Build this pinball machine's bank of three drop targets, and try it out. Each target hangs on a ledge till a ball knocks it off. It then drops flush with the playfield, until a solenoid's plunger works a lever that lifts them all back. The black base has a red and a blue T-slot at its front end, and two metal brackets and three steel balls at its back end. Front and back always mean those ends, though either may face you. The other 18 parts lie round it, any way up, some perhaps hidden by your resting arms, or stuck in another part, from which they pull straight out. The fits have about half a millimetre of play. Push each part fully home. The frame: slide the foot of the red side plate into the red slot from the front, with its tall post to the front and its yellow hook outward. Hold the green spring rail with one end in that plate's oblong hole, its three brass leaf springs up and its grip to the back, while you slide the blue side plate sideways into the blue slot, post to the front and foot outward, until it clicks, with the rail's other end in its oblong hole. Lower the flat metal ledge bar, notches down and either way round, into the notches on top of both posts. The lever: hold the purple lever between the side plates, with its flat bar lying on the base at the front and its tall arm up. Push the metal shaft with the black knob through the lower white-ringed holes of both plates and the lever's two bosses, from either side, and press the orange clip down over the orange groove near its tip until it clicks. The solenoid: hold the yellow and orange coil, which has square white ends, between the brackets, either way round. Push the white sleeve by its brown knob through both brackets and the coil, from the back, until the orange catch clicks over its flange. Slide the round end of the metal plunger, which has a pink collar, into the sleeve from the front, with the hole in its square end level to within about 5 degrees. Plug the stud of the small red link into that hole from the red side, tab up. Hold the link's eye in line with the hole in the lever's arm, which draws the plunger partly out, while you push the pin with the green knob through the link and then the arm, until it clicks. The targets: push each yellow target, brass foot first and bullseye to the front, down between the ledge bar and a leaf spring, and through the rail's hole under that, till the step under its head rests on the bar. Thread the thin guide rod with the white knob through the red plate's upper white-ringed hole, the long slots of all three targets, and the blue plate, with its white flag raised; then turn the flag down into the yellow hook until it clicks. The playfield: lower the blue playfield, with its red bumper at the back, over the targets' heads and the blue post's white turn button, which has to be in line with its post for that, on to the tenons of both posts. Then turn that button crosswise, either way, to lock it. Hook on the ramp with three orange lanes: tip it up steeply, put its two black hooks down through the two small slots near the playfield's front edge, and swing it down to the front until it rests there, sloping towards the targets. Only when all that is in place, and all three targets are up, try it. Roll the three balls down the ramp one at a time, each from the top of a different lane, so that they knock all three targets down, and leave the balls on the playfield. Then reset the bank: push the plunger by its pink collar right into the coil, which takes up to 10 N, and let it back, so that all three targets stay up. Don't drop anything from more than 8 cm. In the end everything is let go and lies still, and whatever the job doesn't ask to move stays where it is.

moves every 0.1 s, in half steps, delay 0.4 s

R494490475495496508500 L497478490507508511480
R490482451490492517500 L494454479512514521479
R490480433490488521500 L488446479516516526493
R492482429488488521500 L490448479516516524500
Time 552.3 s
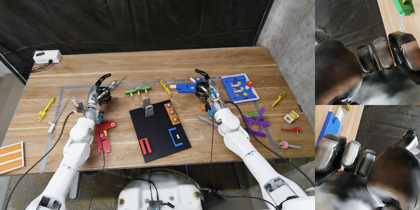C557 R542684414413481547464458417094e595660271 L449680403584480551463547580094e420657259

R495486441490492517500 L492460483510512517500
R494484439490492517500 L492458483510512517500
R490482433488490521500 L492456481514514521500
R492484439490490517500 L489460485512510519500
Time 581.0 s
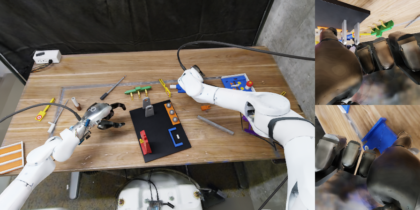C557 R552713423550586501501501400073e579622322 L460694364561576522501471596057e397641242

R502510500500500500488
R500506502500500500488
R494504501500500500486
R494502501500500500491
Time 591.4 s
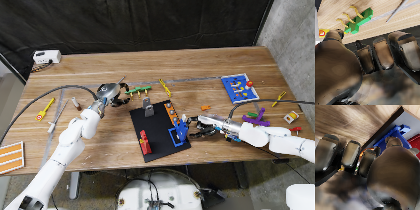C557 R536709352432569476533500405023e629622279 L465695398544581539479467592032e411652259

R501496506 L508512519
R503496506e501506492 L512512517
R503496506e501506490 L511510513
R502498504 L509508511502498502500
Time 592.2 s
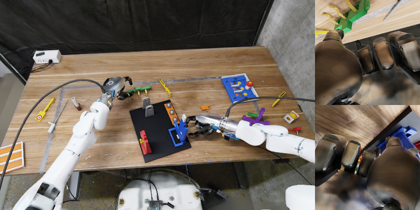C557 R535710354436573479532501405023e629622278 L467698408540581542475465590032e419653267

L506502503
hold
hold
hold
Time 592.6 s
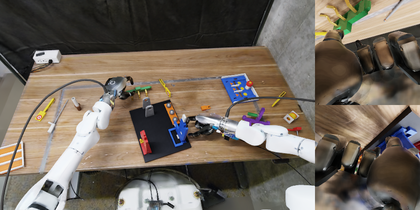C557 R535710354436573478533501405023e629622278 L468699409540581543475465590032e420654269

hold
hold
hold
hold
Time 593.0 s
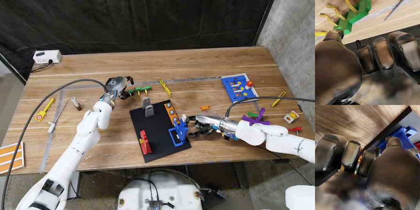C557 R535710354436573479533501405023e629622278 L469699410540581543475465590032e421654269

L507514509500496498500
L515526513500492498500
L515526509500494498500
L511520509
L505518511
L507516509498498500500
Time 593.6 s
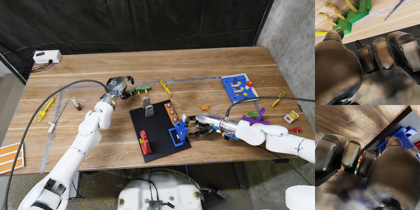C557 R535710354436573479533501405023e629622278 L470702411539581544472465589032e423654270

L507514507
L505512507
L503512506
L505506507500500500488
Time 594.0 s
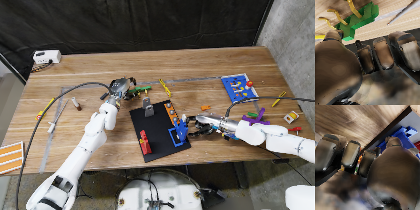C557 R535710354436573479533501405023e629622278 L472706413539580545470465589032e427655273

L507504507500500500488
L508500505500500500486
L506500503500500500491
L502500502500500500487
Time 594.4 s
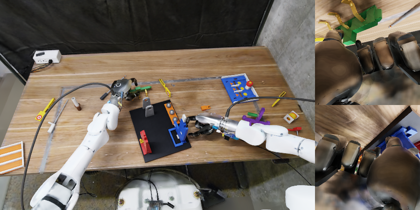C557 R535710354436573479533501405023e629622278 L473708414539581545470465589026e428655274

L500502502500500500490
L500502500500500500490
L500500500500500500490
hold
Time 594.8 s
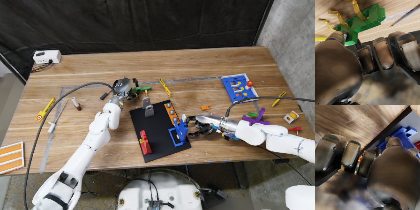C557 R535710354436573479533501405023e629622278 L474707415539580545470465589012e429654275

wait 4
L500476498
L500450498
L505418486492498495490
L511402473485494491490
L518388461481494486490
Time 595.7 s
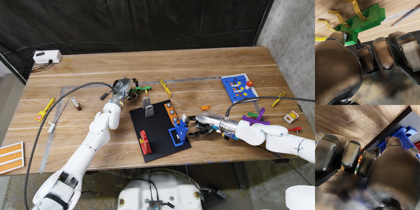C557 R535710354436573479533501405023e629622278 L475707414539581544471466589012e428655274

L520388456477496486490
L520388456475496486490
L520388456473496485490
L520392456471498485490
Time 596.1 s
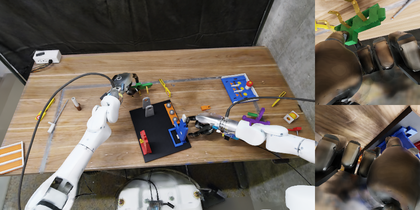C557 R535710354436573479533501405023e629622278 L477691409542584535466479592012e425655271

L520392458471498487490
L520406462471498489490
L521416464471500489490
L521430464469500489490
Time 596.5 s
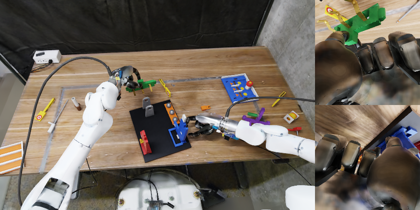C557 R535710354436573479533501405023e629622278 L482673398550585516463504593012e423652273

L519436464471500489490
L519448464469502489490e477434554
L519460464469502489490e473428552
L509470469469500493490
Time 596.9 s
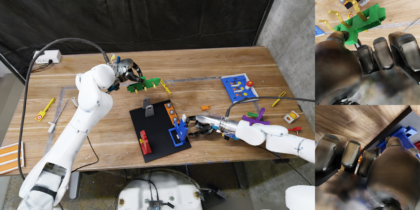C557 R535710354436573479533501405023e629622278 L485658388557582495464530588012e421644284

L511478467467500493490
L513488467467500493490
L513494467467500493490e487446527
L515504465465502491490e486448523
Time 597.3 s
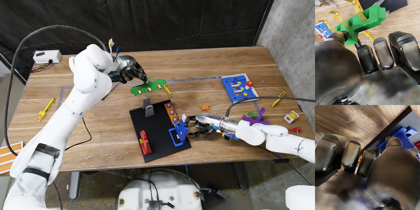C557 R535710354436573479533501405023e629622278 L491651378564572472469557576012e418632294

L507508470468500495490
L507516470466498495490
L511520467465500493490
L511528467465500493490
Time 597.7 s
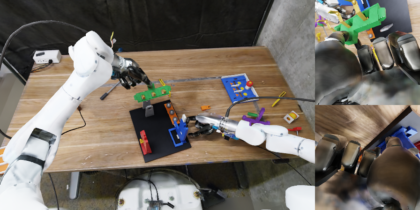C557 R535710354436573479533501405023e629622278 L495650370567559456475575562012e417624299

L511530467467498493490
L511534467465498491490
L513536465465498491490
L513542467465498491490
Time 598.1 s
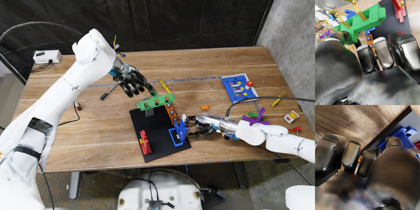C557 R535710354436573479533501405023e629622278 L497654362570542442480589541012e417619302

L515540465465498491490
L508526481478500496490
L503524488488500497490
L505524488490500497490
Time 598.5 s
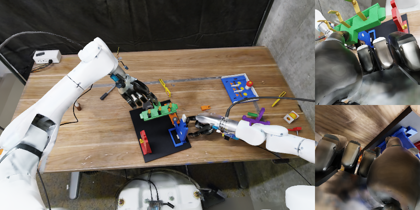C557 R535710354436573479533501405023e629622278 L501662353573518434488598513012e419619303

L508528483488498497490e498494502
L507522487490500497490e496488504
L494522497
L496516500
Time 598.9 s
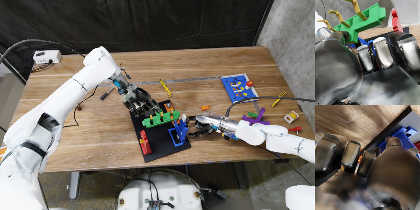C557 R535710354436573479533501405023e629622278 L502667351574510433490599504012e421619304

L500514496
L500516496e490488501
L502514496e490484501
L492516501
